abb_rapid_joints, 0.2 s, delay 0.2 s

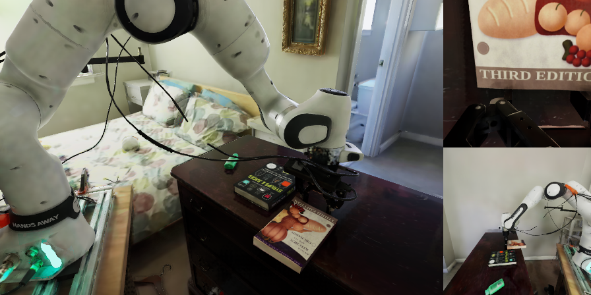R joints -3 46 2 -97 -2 143 -31, 666 -15 19, -1 1 -100, -53 85 1, 67. Camera 280 -536 520, 19 88 -43, 97 -24 -6
MoveAbsJ [-3.3,46.2,1.8,-96.7,-2.1,143.5,-31.4], vmax, fine, tool0;
g_MoveTo 66.6;

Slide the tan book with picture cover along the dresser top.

MoveAbsJ [-3.1,46.1,1.4,-97.4,-2.2,144.5,-30.7], vmax, fine, tool0;
g_MoveTo 66.1;
